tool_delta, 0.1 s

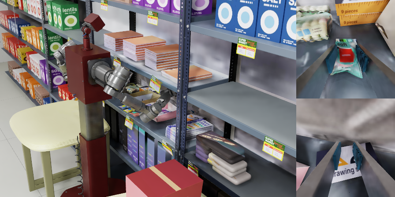R 318 1027 2264, 51 69 51, 70 0 -71, 24. L -150 1064 2673, 65 68 36, 48 0 -87, 37. Camera 1091, 0 38 92, 100 0 0

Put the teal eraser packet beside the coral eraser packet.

R500500500500500500499 L511499491501500500494
